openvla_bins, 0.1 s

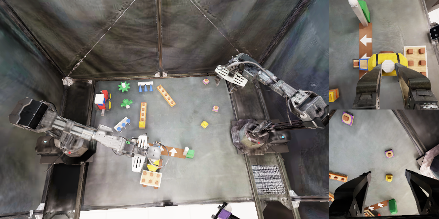R 304 -110 970, -1 42 91, 81 54 -24, 64. L -56 226 875, 50 44 74, -16 89 -43, 24. Camera 1033, 0 -42 -91

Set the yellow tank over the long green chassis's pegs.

128 128 128 128 128 128 254 128 129 129 128 128 128 0
